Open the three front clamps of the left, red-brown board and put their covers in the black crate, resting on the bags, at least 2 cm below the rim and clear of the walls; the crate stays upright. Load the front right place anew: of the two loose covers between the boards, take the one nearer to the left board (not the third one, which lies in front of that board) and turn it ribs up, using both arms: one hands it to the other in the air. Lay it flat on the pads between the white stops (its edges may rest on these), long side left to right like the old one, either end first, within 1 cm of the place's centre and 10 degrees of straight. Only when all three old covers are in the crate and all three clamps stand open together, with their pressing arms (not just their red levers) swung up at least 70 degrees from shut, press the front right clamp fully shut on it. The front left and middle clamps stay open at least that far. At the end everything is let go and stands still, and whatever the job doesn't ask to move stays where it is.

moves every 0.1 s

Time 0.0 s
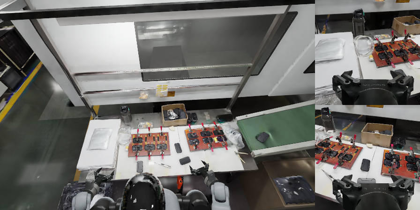C551 R564797346473559576594499534103e569754201 L397795337518558579598498480102e403746189

R491506503499501500494 L506505504499499500500
R482511506497502500495 L512511507497499501500
R462519511495503500486e507511511 L525519514495499501486e480510515
R451525516494504499488e515515519 L533526520494498501486e476518523
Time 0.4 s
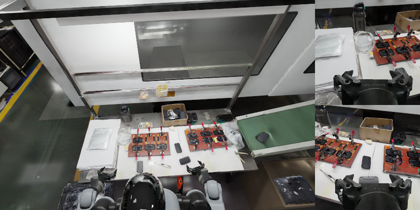C551 R559802348478563575596499529096e569757203 L400801339514562577599499483099e400749192

R439529517493502500481 L541530522493498500478
R438529517493503500486 L542532524493497500486
R437538513490503498480e584507590 L542535522492498501480
R433544513489503497486e554527604 L541537520491498502486e446515577
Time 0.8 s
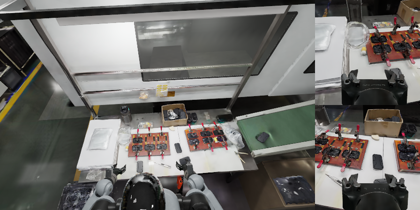C551 R538811356483568571598502522074e593759221 L416813349510570571599497489074e379754210

R433545514489503496481e522542606 L539536521491497503480e467525580
R434543516490503496487e490549596 L539536523492497502487
R437535518492503498481 L538535522493498502482
R441531519493504500487 L535534521492498502487e512530562
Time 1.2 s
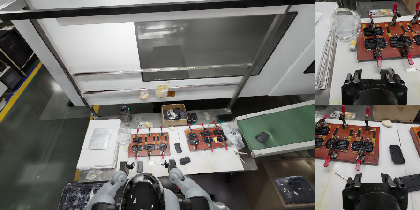C551 R515827361491578561599500515053e591776256 L432827358505578562600499494053e373767240

R456524514494503500487e464526543 L526525516494498501488e510520547
R470517511496502499493e478514534 L516517513497498501493
R487508507 L508510505
R493503502 L503504501e499500507
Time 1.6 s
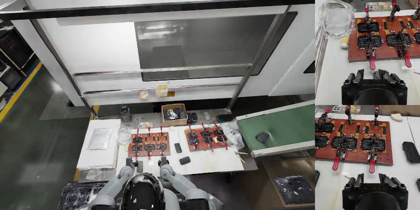C551 R501835365493582557599500512041e579784269 L440835363503582558600499497041e377774253

Le495497505
hold
hold
hold
R500507505 L502507505
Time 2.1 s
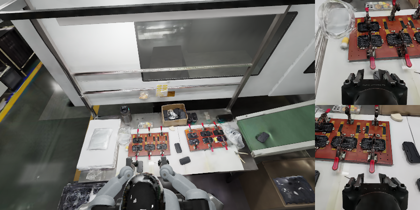C551 R501835365493582557599500512041e580784270 L440835364502582558600500497040e376773255

R501514509500499500500 L504514509
R502519513e513492522 L505519511500499500500e498500520
R504521513e515490526 L504521512e496497524
R504518513 L500519512
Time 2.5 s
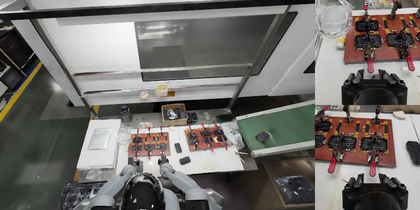C551 R501842370492582557599501512041e582782276 L442842368502581558600499497040e376774261

R502516510 L499517509
R501509506500500500468e506495512 L500509505499499500468e496497512
R501503503500500500468e506495510 L500503502499499500468e495495510
R503500501500499499477 L499499501501500501478
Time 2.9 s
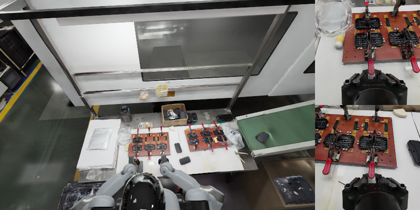C551 R501845372493582557599500512020e583781280 L442845370501582557600500498019e376773264

R499500500500499500489 L500500500501500500490
R499500500500499500489 L500500500500500500490
R499499500500499500489 L500500501500500500490
L500494498
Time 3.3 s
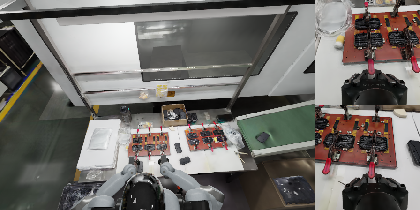C551 R501845372493582556599500513020e584781281 L442845370501582557600500498019e375773265

L500488496
Re509492513 L501483495e486487509
Re511490517 L501482496e483484513
L501483497
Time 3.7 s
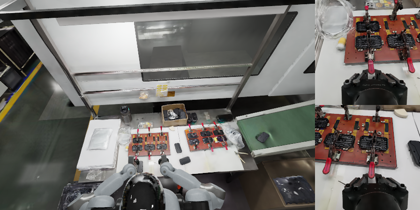C551 R501845372493582556599500513020e586779284 L442840369501582557600500499019e371769268

L501483499
L502483501e490489513
Re509490517 L502482503e489486518
Re510488520 L502482507
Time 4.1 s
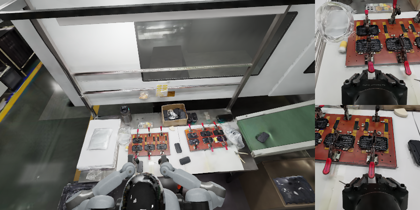C551 R501845372492582556599501513020e587778286 L442835369501582557600500499019e368766272

L503482510
L503483513e495491517
L503482517e494488521
R501494499e506493509 L503484519
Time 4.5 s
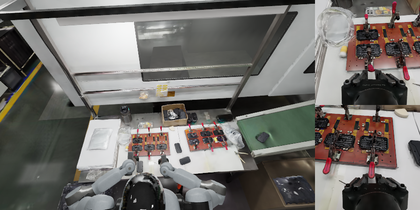C551 R501845372492582556599500513020e588776288 L442830372501583556600500498019e367763278

R501489496e508492510 L503487518
R501484496 L503491512
R501483496 L502494508e493487513
R502483497 L502494506502500499518e491485514
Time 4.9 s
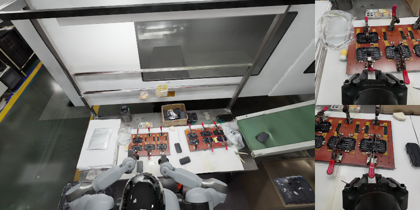C551 R501839370492582557599500513020e590774291 L442828376501582557600500498020e366761282

R502483499 L502494506502501499518
R502484501 L502485502500501499514
R502484503e506491513 L500477499
R503484507e506489516 L498466508499510502505e484471515
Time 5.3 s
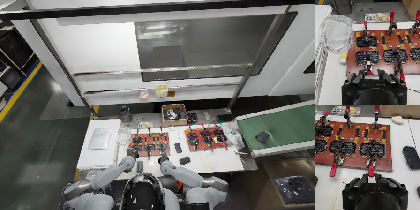C551 R501833371492583556599501513020e591772293 L442822376503583556600500495036e364756285

R503484510 L494464514498520504505e476455519
R503487512 L487476521498526505510
R503487515 L488493519495530505508
R503488517e503490518 L481503519494530507511e485398542
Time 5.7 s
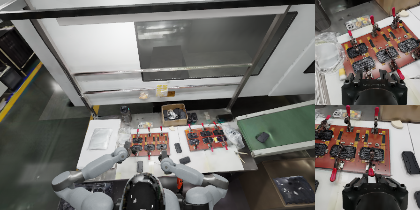C551 R502829375492583555599501514020e592770297 L442814383520586547590503457046e356732296

R502490519e503488520 L477503522495533508507e500395545
R502494512 L471504523494535509510e509417538
R502497506 L467503524493536510507e516439533
R502497504501501500517 L467503525493536510510e523454534
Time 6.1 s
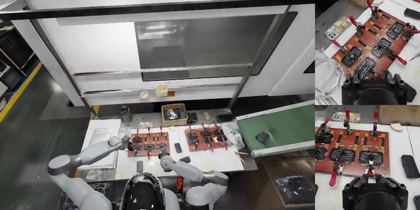C551 R502828378492583556599500514021e593767302 L439815389531591529561505421057e359707310

R502497504501501500517e505490510 L470503525494535509507e529464537
R503489496501501500514e507488510 L473506526494534509514e535475539
R505484486500500499505 L476509527495531508511
R482487473500499500500 L487527519496523505507
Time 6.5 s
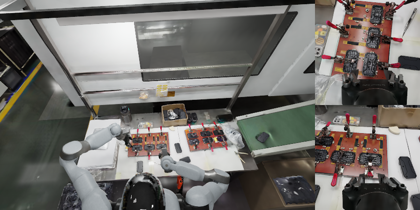C551 R502822376493581558599500513035e593766304 L434819397531595506515502401071e372699326

R464493465500498500500 L492544514498516504500
R446506457498496501500 L496545502498507503500
R444513460498496501500 L498532500
R448528477498497500500 L497514502e501513500
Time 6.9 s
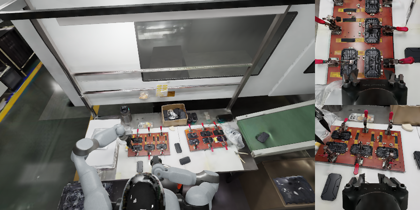C551 R482823363490581557599501517036e580774305 L434834398528596501505500400071e381706333

R454539494 L497504500e498507498
R473537506 L496497502
R485530509 L495497501
R497517507e494504497 L495498501
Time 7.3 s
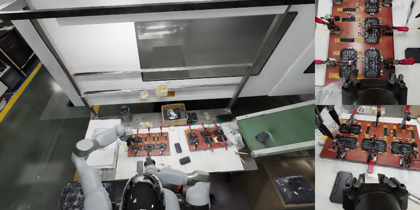C551 R471835365489582557598500518036e569779306 L434835398528596501505500400071e380708333

R500507501e498503496 L495498501
R501504497 L497499500
R501503498 L498499500
R501503498
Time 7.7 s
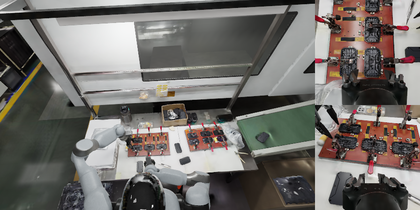C551 R471835365490582557598500518036e568779306 L434834399528596502505500400071e380708333

R501503498
R501502498
R501502499
hold
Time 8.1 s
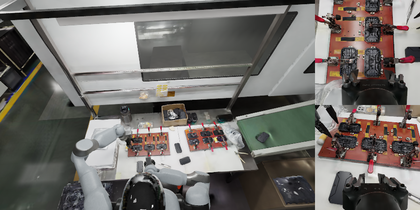C551 R471836365490582556598500517036e568779306 L434834399528596501505500400071e380708333

hold
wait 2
L502510498
L505521497
L506525495
